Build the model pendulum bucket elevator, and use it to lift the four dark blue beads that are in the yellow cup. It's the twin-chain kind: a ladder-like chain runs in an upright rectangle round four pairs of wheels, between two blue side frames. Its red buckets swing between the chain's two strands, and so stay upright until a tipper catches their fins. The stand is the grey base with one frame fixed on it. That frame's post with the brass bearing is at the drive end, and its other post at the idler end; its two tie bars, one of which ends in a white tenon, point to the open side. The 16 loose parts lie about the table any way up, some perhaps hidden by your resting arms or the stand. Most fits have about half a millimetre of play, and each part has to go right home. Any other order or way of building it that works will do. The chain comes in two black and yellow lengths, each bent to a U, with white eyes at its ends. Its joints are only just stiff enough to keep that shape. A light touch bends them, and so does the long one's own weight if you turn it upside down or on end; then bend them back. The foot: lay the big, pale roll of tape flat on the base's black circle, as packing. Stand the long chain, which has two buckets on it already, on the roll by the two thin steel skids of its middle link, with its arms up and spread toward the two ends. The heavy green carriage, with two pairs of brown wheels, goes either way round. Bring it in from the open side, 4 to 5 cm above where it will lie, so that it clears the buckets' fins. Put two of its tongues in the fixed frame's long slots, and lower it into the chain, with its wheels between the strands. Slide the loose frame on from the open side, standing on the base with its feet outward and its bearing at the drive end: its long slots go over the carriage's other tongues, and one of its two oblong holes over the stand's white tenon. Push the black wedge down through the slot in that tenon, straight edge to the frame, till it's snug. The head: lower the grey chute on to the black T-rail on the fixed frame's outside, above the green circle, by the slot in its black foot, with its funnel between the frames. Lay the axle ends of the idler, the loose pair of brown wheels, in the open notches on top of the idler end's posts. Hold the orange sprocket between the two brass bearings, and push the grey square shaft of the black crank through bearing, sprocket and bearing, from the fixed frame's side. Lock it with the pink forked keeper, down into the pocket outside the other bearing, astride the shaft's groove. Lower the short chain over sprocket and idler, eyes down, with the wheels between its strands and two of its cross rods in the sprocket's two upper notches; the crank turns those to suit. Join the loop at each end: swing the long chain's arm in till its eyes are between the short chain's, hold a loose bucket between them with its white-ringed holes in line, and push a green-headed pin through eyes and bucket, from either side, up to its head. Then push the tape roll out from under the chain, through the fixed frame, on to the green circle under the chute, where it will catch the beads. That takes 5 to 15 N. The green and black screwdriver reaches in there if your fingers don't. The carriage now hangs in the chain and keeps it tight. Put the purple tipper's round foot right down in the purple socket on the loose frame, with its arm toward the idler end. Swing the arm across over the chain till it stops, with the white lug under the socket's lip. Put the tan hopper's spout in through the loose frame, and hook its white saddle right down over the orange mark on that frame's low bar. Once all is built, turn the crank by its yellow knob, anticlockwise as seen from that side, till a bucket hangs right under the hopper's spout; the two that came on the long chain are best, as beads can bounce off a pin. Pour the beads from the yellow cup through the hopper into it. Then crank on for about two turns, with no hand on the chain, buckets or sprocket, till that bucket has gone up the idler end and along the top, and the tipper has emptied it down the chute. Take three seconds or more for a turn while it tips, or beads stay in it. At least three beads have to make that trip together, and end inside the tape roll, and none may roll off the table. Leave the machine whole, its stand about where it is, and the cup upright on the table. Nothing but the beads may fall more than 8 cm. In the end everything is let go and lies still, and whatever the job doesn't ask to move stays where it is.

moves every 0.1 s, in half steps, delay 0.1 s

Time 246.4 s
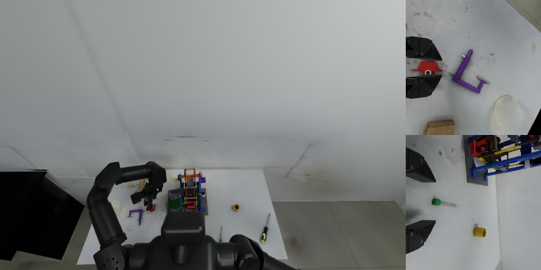C548 R538798298497547588600506500071e609729246 L419789352474595483444500583027e396683338

Re495488478 L488502504502504508500
Re495488478 L492500502
hold
hold
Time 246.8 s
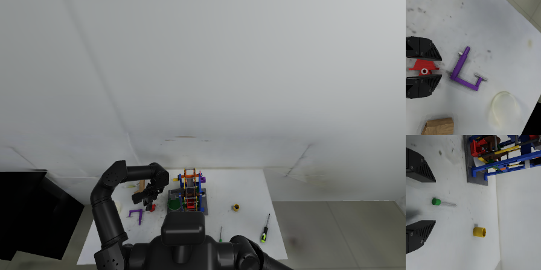C548 R538798298497547588600506500071e608728244 L418790352470594484446497584027e401680339

hold
R500508514500502500460 L491514499500498500488
R501514527500504500460 L486528496500496500488
R502510523500504500463 L490524493500496500491
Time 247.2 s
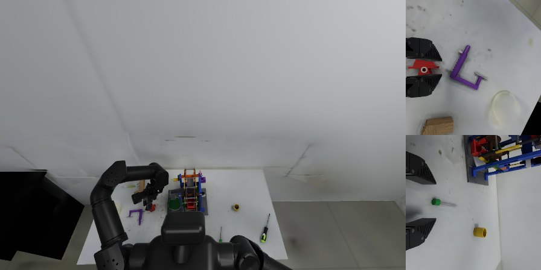C548 R538798299497547588600506500064e608728243 L417790352470594484446497584025e401681339

R500508522500502500482 L492522495e508496503
R500510522500500500493e493500488 L493524496e511494502
R501510524e494500487 L489520495
R504508512 L492512497
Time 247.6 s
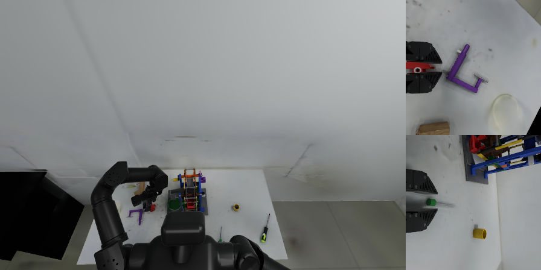C548 R537800304498547588600506499027e607730243 L415796351471594484444497583016e401681339

R502506508 L496512495
R501508510 L496514495e508496503
R501508513 L497516493e511496502
R503506514 L495512497
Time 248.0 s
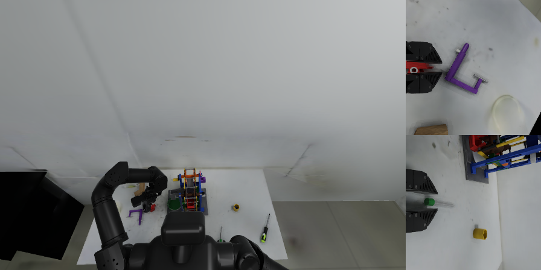C548 R538802306498547588600506498027e607730243 L414799351471594484444497583016e401682339

R501508513 L494510498
R502506511 L495512497
R503504507 L498508496
R502504504 L498506496
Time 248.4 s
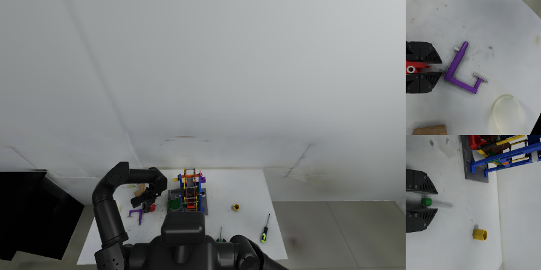C548 R538802308498547588600506498027e607731243 L414800351470594484444496583016e402682340

R502502501
L499502497
hold
hold
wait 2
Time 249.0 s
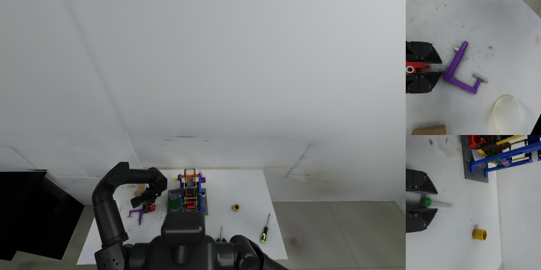C548 R538803309498547588600506498027e607731243 L413800351470594484444496583016e402682340

hold
hold
R500502500500500500472 L501500498498500499484
R500502500500500500472 L500500500498500499484
R500500500500500500481 L499500502500500500490
